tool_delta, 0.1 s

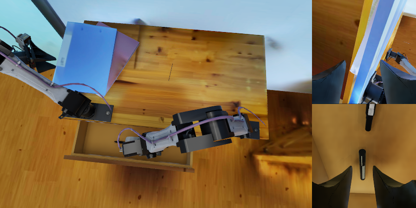R 7 874 27, -2 100 0, 2 0 100, 33. L -464 730 392, 80 46 39, 42 -89 21, 55. Camera 768, 0 97 26, 100 0 0

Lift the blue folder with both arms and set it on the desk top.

R488500501499497499501 L500500500500500500500
